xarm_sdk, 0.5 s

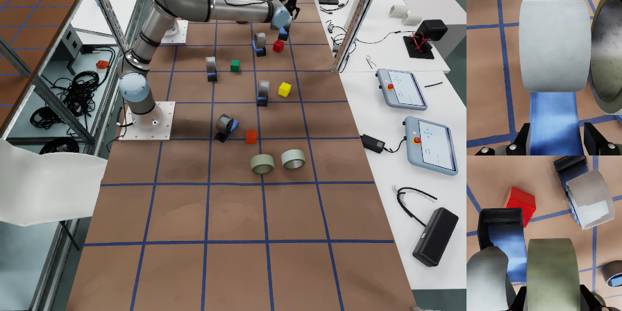R 669 185 214, 5 56 -82, -98 20 7, 49. L 738 258 122, -17 -52 -84, -98 18 8, 54. Camera 430 -1154 989, -1 50 -86, 100 0 -1
right.set_servo_cartesian([669.1, 184.6, 214.4, 175.0, 34.1, -104.3])
right.set_gripper_position(470)
left.set_servo_cartesian([738.1, 258.1, 121.6, 174.5, -32.7, -97.5])
left.set_gripper_position(515)

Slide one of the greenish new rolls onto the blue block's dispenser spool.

right.set_servo_cartesian([700.8, 177.0, 212.9, 175.2, 34.4, -104.2])
right.set_gripper_position(84)
left.set_servo_cartesian([738.0, 257.9, 121.5, 174.5, -32.7, -97.5])
left.set_gripper_position(130)
